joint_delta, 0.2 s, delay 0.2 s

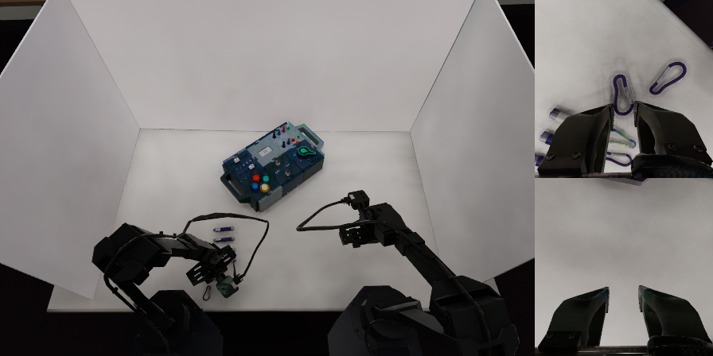R joints 9 -23 55 -1 57 0, 196 -259 154, 0 -1 -100, -17 98 -1, 30. L joints -35 6 64 4 24 104, 149 187 23, -4 5 -100, -56 83 6, 20. Camera -127 5 1078, 51 0 -86, -3 -100 -2

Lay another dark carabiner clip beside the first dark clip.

R500500500500500500501 L623491443477559460495
